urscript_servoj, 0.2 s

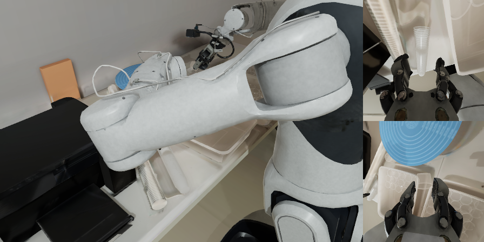R joints -11 -28 6 -95 7 17 41, 527 -250 167, 50 34 -80, 23 -94 -25, 41. L joints 21 -54 -8 -101 18 36 -79, 362 127 90, 2 -2 -100, -44 -90 1, 64. Camera -93 616 664, 51 -62 -59, -78 -63 0
servoj([-0.1935, -0.4810, 0.1081, -1.6596, 0.1267, 0.2902, 0.7196]) # right
rq_move(167) # right
servoj([0.3745, -0.9346, -0.1422, -1.7655, 0.3209, 0.6362, -1.3870]) # left
rq_move(119) # left

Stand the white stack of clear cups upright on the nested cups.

servoj([-0.1950, -0.4807, 0.1088, -1.6604, 0.1274, 0.2898, 0.7157]) # right
rq_move(190) # right
servoj([0.3357, -0.9166, -0.0840, -1.7751, 0.2803, 0.6334, -1.3558]) # left
